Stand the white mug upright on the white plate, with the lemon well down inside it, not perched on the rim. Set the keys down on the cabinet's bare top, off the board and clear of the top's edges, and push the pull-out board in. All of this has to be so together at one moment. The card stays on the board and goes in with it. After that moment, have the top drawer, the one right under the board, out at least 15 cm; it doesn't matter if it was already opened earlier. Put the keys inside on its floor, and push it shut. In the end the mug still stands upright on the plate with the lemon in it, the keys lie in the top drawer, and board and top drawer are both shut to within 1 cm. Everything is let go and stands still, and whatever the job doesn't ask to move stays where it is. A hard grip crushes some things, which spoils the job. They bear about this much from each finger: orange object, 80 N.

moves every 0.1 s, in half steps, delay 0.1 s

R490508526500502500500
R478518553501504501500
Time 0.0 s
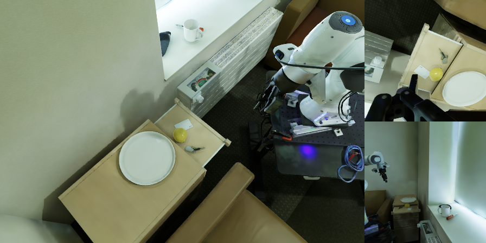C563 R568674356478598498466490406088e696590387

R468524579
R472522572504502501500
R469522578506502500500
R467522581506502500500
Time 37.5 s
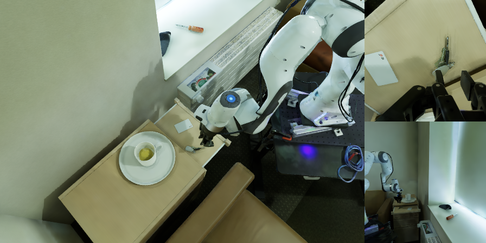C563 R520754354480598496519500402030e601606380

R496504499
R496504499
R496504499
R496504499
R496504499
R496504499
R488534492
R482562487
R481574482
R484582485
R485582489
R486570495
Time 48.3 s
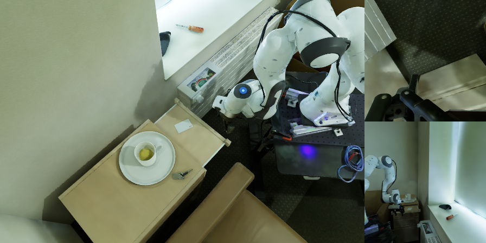C563 R548782387491599506532509406088e592617382

R436506433496504513500
R435506432495504514500
R432504432494504516500
R424502423494506519500
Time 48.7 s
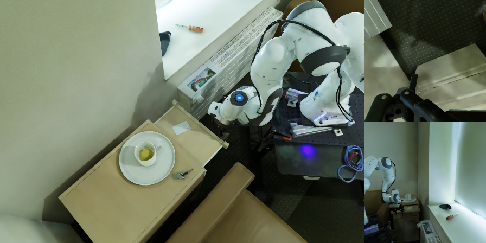C563 R540782379487599505533510406088e591620377

R420502419492506520500
R424502423491506519500
R421502420491504519500
R418502417491504519500
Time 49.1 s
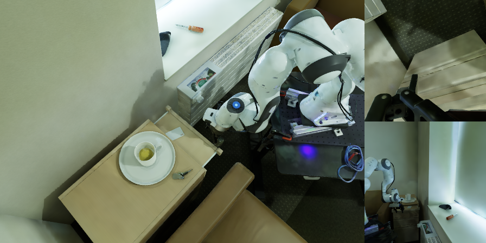C563 R531783370481598504533510406088e590623372

R424502423491504519500
R421502420492504520500
R418502417491504522500
R424502423491504519500
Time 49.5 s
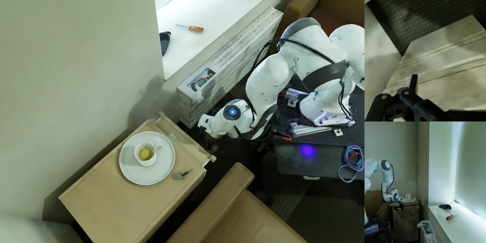C563 R523783361475597502532510406088e590627368

R430500431492504517500
R438498440494504513500
R444498449493504510500
R447498451496504507500
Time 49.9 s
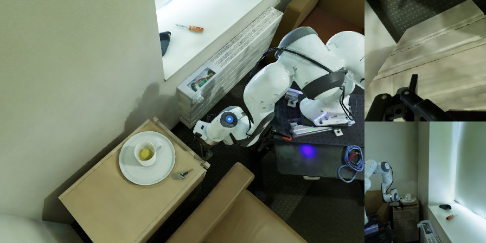C563 R515783353471596500533510406088e589630365

R459498462497506506500
R469498472497506506500
R505500488496506504500
R534500498495506506500
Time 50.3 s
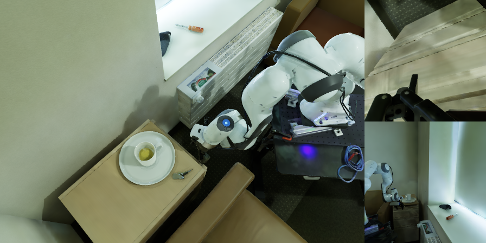C563 R513784351471596500533510406088e589632363

R558502504495506506500
R580506492497504506500
R590506479499504504500
R585504467499504504500
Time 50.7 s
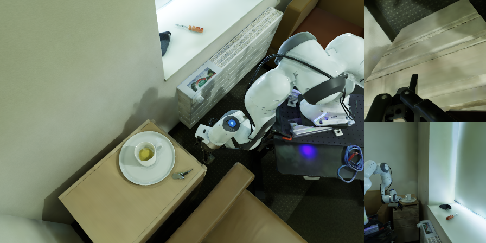C563 R522786349471596499533509406088e591632360

R567502453499506504500
R546500453499506507500
R528498458499506507500
R517496470499504507500
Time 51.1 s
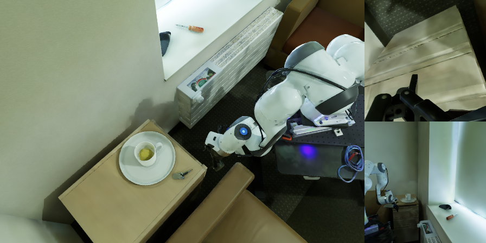C563 R531788340471596499532509406088e595632352

R501496482500504506500
R485496492499504504500
R476496497499506504500
R474496498499506504500
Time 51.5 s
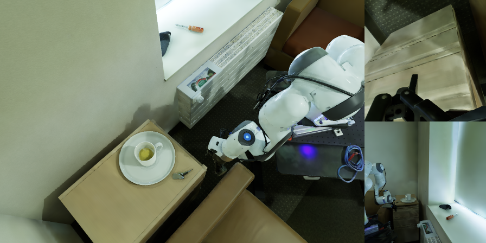C563 R531788336470595498533509406088e598633348

R474500498499506504500
R476500497500506503500
R476502497500506503500
R480502498500506503500
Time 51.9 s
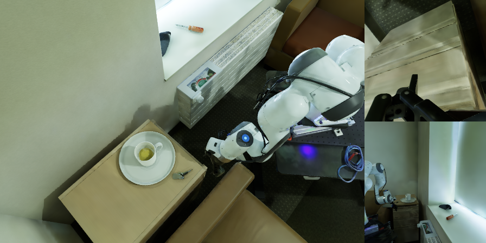C563 R528787335469595498533509406088e597633348

R485502502500506503500
R490502505
R493502505
R493500505
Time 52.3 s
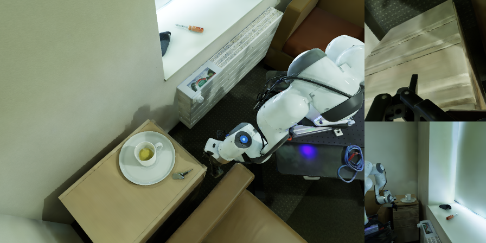C563 R527788334469595499532509406088e597634348

R493500505
R495498506
R496498504
hold
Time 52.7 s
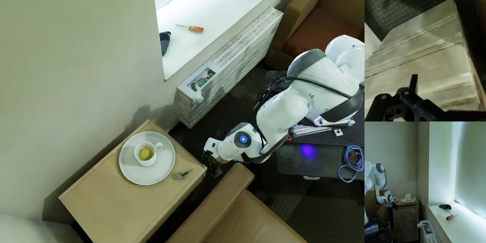C563 R526788335469595499530509405088e597634348

hold
hold
hold
hold
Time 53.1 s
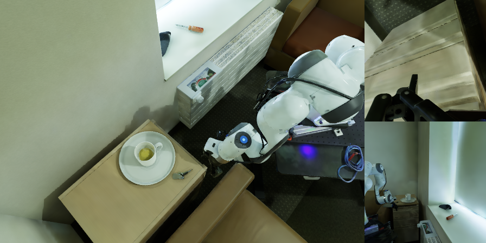C563 R526787335468595500530510405088e598634347

hold
R486502512
R474504522
R465504533
R461504540
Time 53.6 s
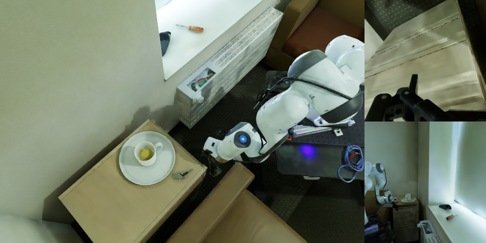C563 R524787337468595500528510405088e597634348

R459504544
R452502556
R462502565
R472500575
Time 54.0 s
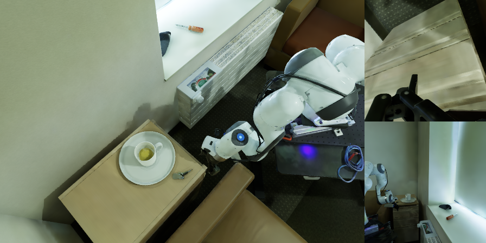C563 R524788337469595498531508405088e595635350

R481500586
R490498594
R499498602
R505498607
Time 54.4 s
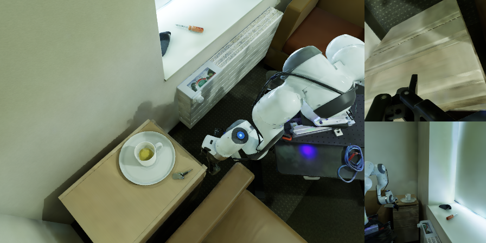C563 R525788338468595497531507405088e594635352

R521498625507502495500
R537496640509502490500
R539496641511502488500
R548494649511504485500
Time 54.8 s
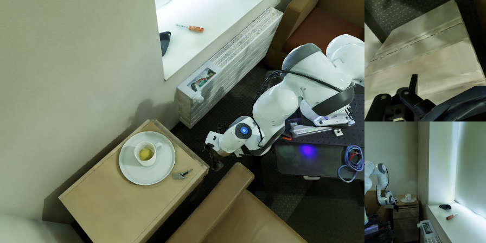C563 R530789344469595496532506405088e593633354

R551494652512506484500
R542494644511506485500
R545492647511506485500
R546492648511504485500
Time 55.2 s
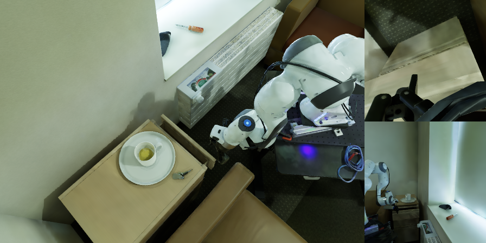C563 R539789353475597498532506405088e593630358

R537490640509504487500
R542490644511504485500
R543490645511506485500
R536488636511506488500
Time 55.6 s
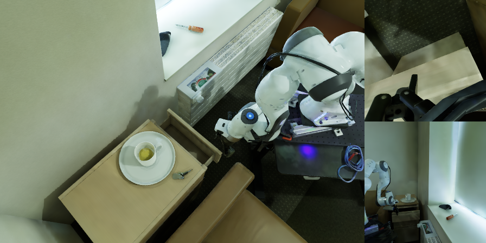C563 R548789362482598500532506406088e592627363

R533488633511506488500
R530488630509504490500
R515488614510504492500
R499486599508504494500
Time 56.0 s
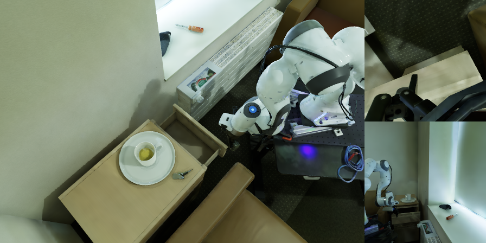C563 R556789370487599502532506405088e591625366

R503486559507504498500
R507486525507502501500
R520486496506502503500
R522486491504502504500
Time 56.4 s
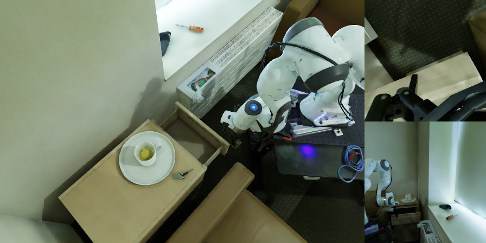C563 R558789372488599504531507405088e592624366

R513444477503500503490
R503402464499498501490
R478372450496494502493
R461352439494492500500
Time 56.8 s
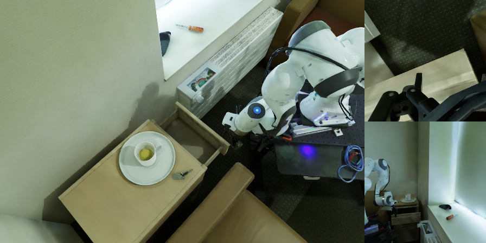C563 R556783368485599505531509405078e597619363

R453366438494490500492
R456388438494488497492
R456412444494486497494
R469442463496488496500
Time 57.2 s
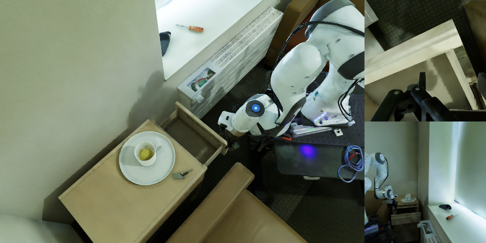C563 R547767358484599502533508406070e604608367

R462448468496486499492
R456450465496486499492
R446444456496484499495
R456450465497486497500
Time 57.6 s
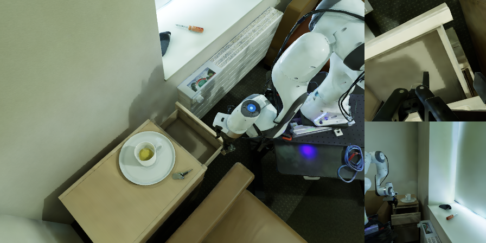C563 R540762352484599499535505407061e605605371

R452446464499486499492
R449446461497486500492
R441442454497484500495
R455452467497486500500
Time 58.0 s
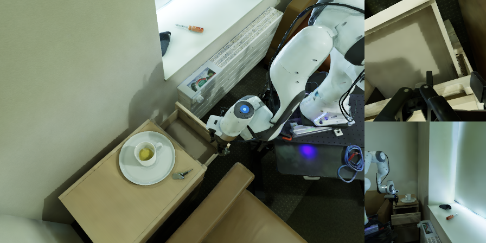C563 R532756345483599497539504408053e605604374

R452456464497488500492
R447458460497488500492
R440458450496486499493
R451468458497488497500
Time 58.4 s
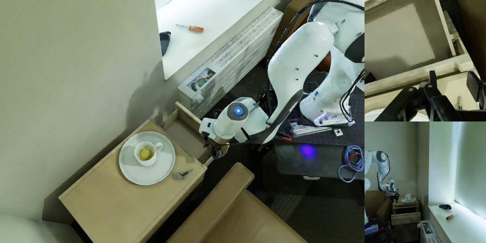C563 R524751339482598495542503409045e605604375

R447476454497488497492
R441484449496488499492
R435488443496486499495
R446492453496488499500
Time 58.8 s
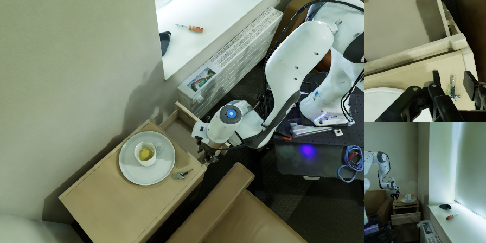C563 R517747332482598493545502411037e603605374

R449494458496490499493
R455494464497490497492
R457494467497490497493
R462492471497490497500
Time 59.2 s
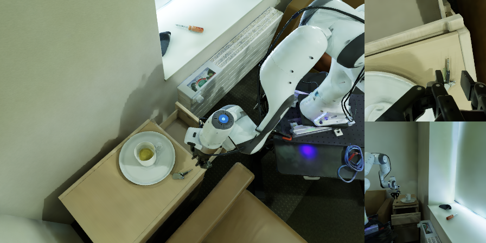C563 R511746326482598492547501412030e600609373

R466494475497492500500
R472494480499492499500
R478494483499492499500
R479494484499492499500
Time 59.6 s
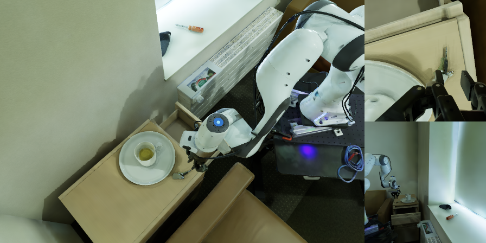C563 R507746323481598491548501412030e599611372

R481492482499492499500
R481492482499492499500
R484492488499492499500
R488494492499492499500
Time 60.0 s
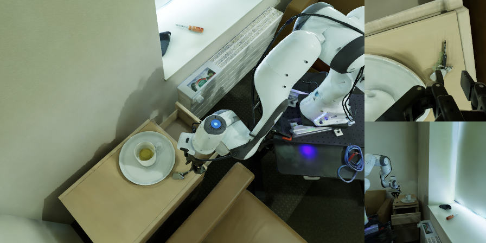C563 R505745321481598490549501413030e598612372

R493494496499494499500
R496496496500494497500
R497494497500494497500
R497494497500494497500
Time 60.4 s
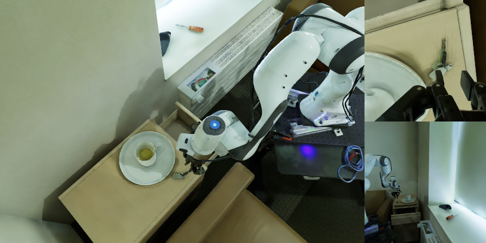C563 R504746320481598490550501413030e597613372

R496494499
R497496500
hold
hold
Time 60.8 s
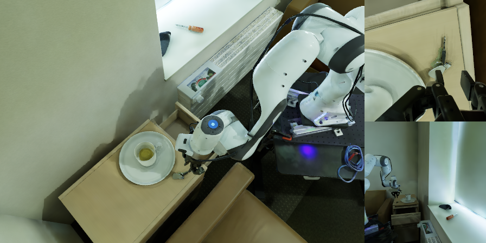C563 R504745320482598490552500414030e597613373

hold
hold
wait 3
R490528499
R480556495
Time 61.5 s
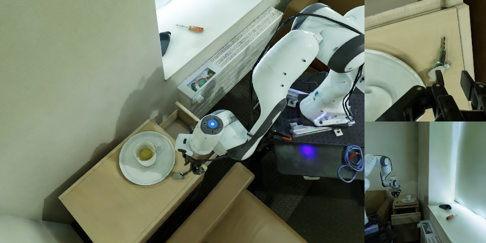C563 R504745320483598490552500414030e596614373

R474566495
R476576497
R479576497
R482564499
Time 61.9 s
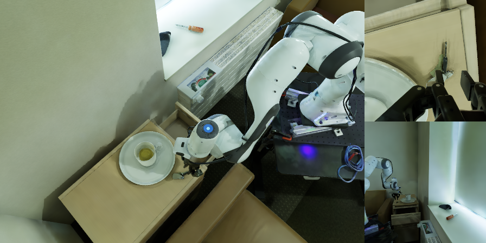C563 R503755319485598489551498414030e593620372

R484552499500498506500
R486536501502498507500
R487526502502498507500
R489518503502498507500
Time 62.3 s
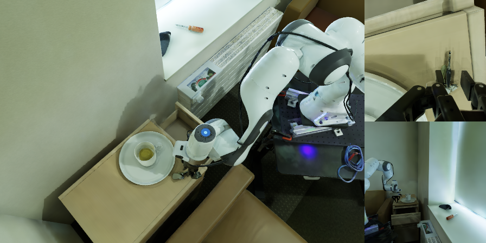C563 R503762319486598489551497414030e590625371

R489514503502498507500
R490512502502498507500
R490510502502498507500
R490506502502498507500
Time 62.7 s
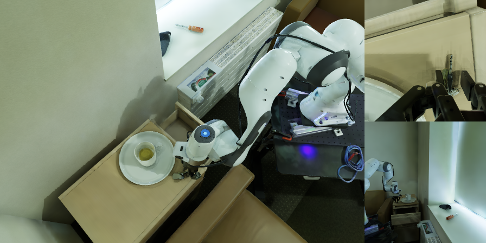C563 R503764319486598488551497414030e589626371

R490504505502498507500
R490502505503498508500
R490502505503498508500
R494502503503498506470
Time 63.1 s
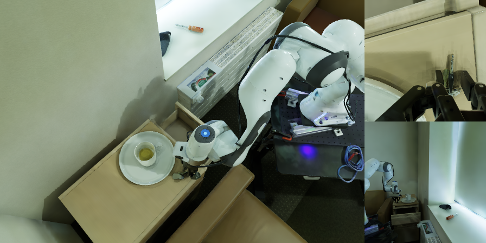C563 R502764320484598488551498414030e589627371

R499502501502498504470
R500500500501500501474
R501500501501500501484
R503500503501502499493
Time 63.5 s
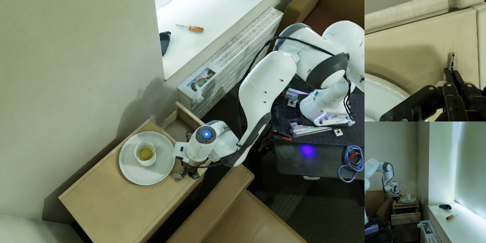C563 R501765319482598489552499415007e589627370

R503500503500502500493
R503500503500502500493
R503500503
R503500503
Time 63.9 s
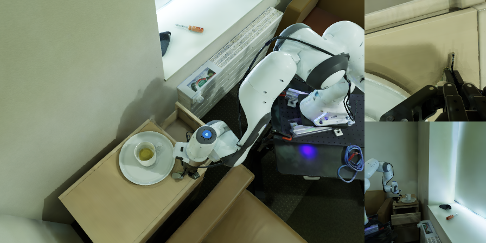C563 R501765320482598489552500415007e589627370

R504500501
R504500501
R512462516
R520422532
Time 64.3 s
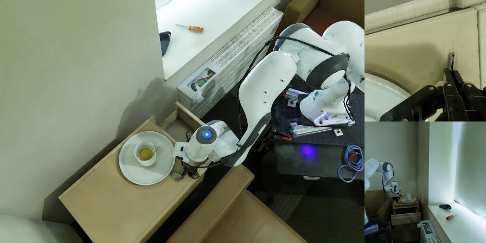C563 R501765320482598489552500414007e590626370

R531422558501500499493
R542430579
R551450593501500496493
R547468570
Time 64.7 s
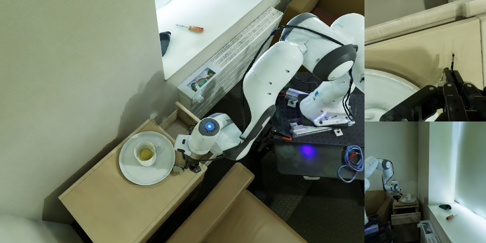C563 R504757329482598491550501413006e592619374

R547478567500494497493
R545480566499494499493
R549480574497494497493
R539478558497494497493
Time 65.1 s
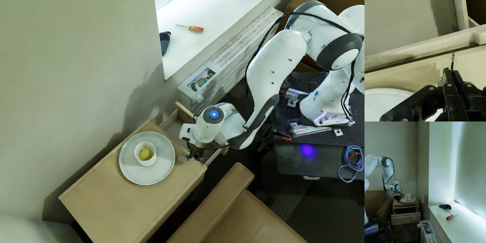C563 R509758340483598492549501413006e594614379

R539474561499494499493
R540474563499492499493
R546474572499492499493
R536474555497492500493
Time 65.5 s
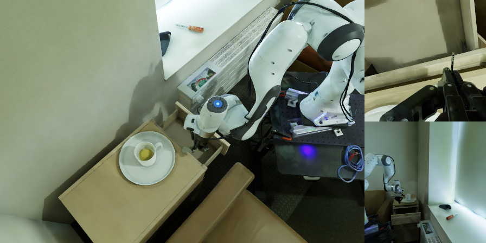C563 R514758351485599492549501413006e596611384

R535482559497494500493
R538492562497494500493
R540500569499494499493
R532524554499494499493
